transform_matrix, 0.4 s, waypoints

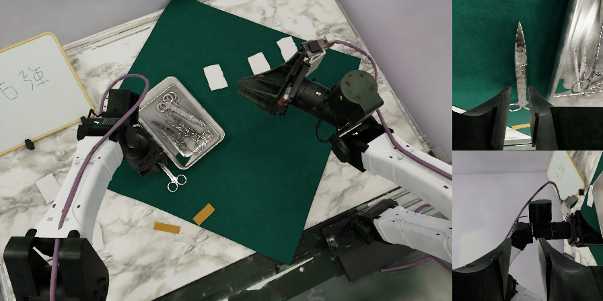R 366 -140 248, 80 60 -2, -2 -1 -100, 34. L 351 100 22, 3 -11 -99, 28 -95 11, 24. Camera 155 -2 774, 21 -9 -97, -40 -91 0
right matrix: 0.604 -0.016 0.797 0.366 -0.797 -0.006 0.604 -0.140 -0.005 -1.000 -0.016 0.248; gripper: 0.034
left matrix: 0.959 0.283 0.034 0.351 0.285 -0.953 -0.107 0.100 0.003 0.112 -0.994 0.022; gripper: 0.024

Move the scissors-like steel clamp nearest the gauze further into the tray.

right matrix: 0.601 -0.019 0.799 0.366 -0.799 -0.004 0.601 -0.139 -0.008 -1.000 -0.018 0.248
left matrix: 0.963 0.269 0.014 0.349 0.269 -0.959 -0.094 0.098 -0.012 0.094 -0.996 0.013; gripper: 0.025
